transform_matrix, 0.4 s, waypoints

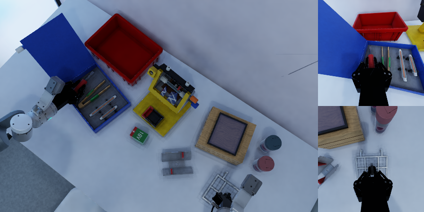R 504 -329 37, 39 1 -92, 0 -100 -1, 10. L 516 316 35, 89 1 -46, -3 -100 -9, 20. Camera 383 -143 1030, 23 17 -96, 60 -80 0
right matrix: 0.920 0.004 0.393 0.504 0.001 -1.000 0.008 -0.329 0.393 -0.007 -0.919 0.037; gripper: 0.010
left matrix: 0.459 -0.029 0.888 0.516 -0.091 -0.996 0.014 0.316 0.884 -0.087 -0.460 0.035; gripper: 0.020

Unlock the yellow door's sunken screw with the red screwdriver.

right matrix: 0.921 0.003 0.389 0.504 0.000 -1.000 0.007 -0.329 0.389 -0.006 -0.921 0.037; gripper: 0.000
left matrix: 0.454 -0.033 0.890 0.516 -0.093 -0.996 0.011 0.317 0.886 -0.088 -0.455 0.070; gripper: 0.000
